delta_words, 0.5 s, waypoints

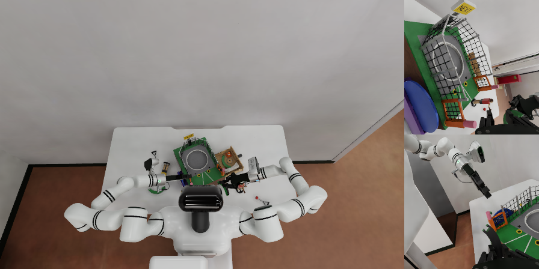R 92 1206 363, -90 42 -12, 2 30 95, 16. L -104 1175 389, 80 54 26, 58 -81 -10, 28. Camera 1441, -2 88 48, 100 2 0

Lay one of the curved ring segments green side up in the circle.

R left 68 up 59 away 34 tipnear 7 cw 8 tipleft 17 close 15 L right 19 up 30 near 1 tipaway 7 cw 7 tipright 17 open 1
